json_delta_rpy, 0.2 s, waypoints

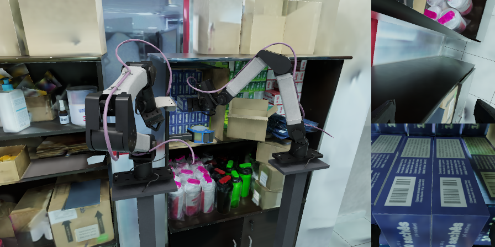R 394 -5 168, 96 2 -28, 3 -100 3, 86. L 131 256 180, 50 -22 -84, -86 -24 -45, 61. Camera -695 352 460, 91 -25 -33, -26 -97 1

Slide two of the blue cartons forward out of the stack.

{"right": {"position": {"x": 2.1, "y": 0.2, "z": 3.0}, "rotation": {"roll": 0.7, "pitch": -0.8, "yaw": -0.1}}, "left": {"grip": 0.67}}
